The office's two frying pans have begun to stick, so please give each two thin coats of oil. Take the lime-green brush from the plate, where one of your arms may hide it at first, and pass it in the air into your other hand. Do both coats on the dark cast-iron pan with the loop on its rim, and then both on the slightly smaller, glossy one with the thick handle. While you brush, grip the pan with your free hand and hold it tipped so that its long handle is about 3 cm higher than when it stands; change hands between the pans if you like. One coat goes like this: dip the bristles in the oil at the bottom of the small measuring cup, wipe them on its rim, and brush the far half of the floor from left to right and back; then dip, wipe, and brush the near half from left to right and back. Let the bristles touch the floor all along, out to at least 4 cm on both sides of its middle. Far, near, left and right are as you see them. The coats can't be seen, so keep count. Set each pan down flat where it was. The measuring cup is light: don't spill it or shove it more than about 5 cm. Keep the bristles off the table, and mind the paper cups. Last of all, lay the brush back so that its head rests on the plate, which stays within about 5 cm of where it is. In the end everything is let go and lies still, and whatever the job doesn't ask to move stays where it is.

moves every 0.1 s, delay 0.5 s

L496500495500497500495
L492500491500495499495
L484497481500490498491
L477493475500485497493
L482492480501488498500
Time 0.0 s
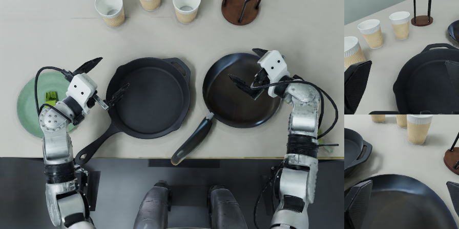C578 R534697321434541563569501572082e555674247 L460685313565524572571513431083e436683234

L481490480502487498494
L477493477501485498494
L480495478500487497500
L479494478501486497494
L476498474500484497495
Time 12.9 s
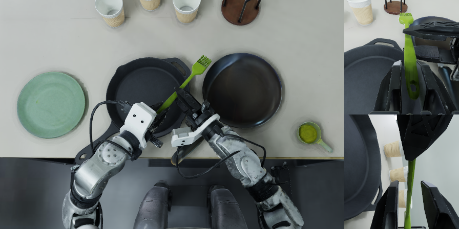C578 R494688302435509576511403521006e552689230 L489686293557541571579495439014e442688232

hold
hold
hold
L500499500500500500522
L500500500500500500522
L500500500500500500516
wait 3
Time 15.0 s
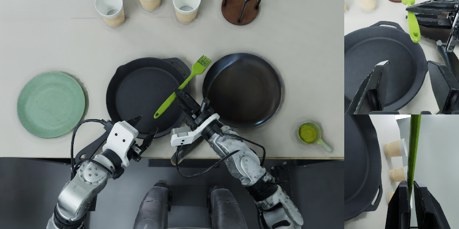C578 R494689302435510576511403521006e552689230 L478688282557544570579495439042e433686218

R522495491494502508496 L466508495499503505507
R527491488492502510496 L458513493497503507500
R518491491495501508496 L468507497499502506500
R520491491494501508496 L468507497499502505500
R525492489493502509496 L465509494498503506500
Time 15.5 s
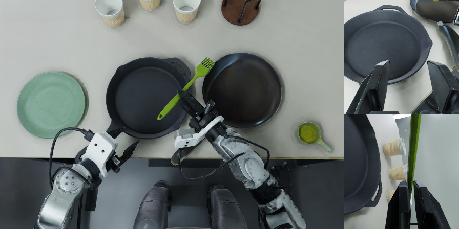C578 R497687301436509576515404524006e554690227 L468691276560548564575495434045e427679208

R531491487491503511496 L457513492497503507500
R520492491495501508496 L470507496499501506500
R523491491494501509496 L476505497500500505500
R530492489492502510496 L481504497499501504500
R533493488491503511496 L480504497499501504500
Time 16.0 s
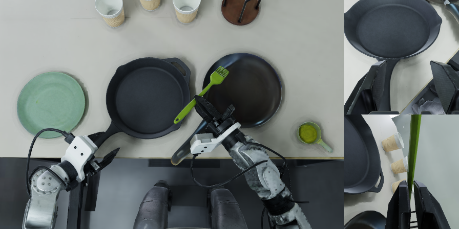C578 R508685296438509578527410533006e558689221 L454696273560555558571497430048e424674203

R534491488492502512496 L486502498
R536491488491502512496 L491501499
R536492489492502512496 L494500500
R537492489491503512496 L494499500
R539493489491503512496 L495499500
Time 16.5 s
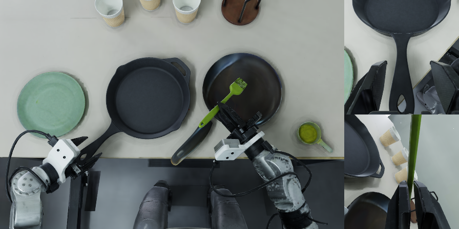C578 R520682291440509579542419541006e563687212 L445700271559560554569499427048e423672201

R539495490491503511496 L495499500
R540495491491504512496 L496499500
R542497490490504512496 L497500500
R542497490491504512496
R543497490491504512496
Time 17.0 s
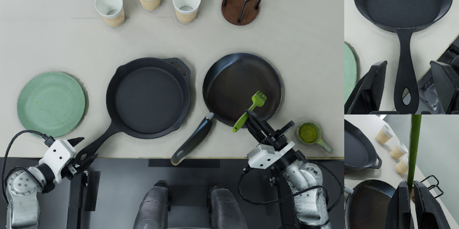C578 R535678286441508580556433549006e567684204 L444700271558560554568499427048e423672201

R544498490491504512496
R544498490491504512496
R541499491491504511496
R536500492492504510496
R531501493493503508496
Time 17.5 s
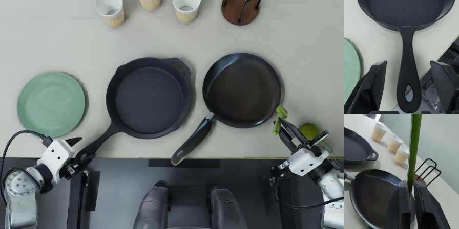C578 R551677281443508581568450553006e569680199 L443700271557561555569500427048e423671201

R527501494494503506496
R523501494495503505496
R518500495496502504496
R515500496497502503496
R515500497497502503496
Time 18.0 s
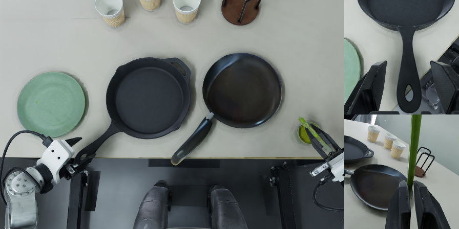C578 R565676278444508582577467555006e571677198 L442700271557561555569500428048e423671201

R514500497497502503496
R514500497497502503496
R514500497497502502496
R511500497498502501496
R508499498
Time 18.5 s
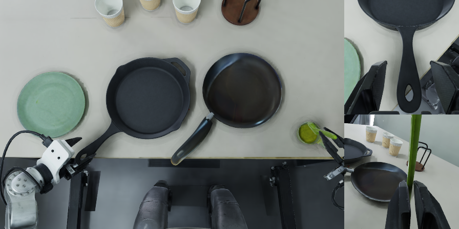C578 R571676276445509583579474556006e572676198 L442700271557561555569500428048e423671201

R506499498
R506499498
R506500498
R505500498
R504500499
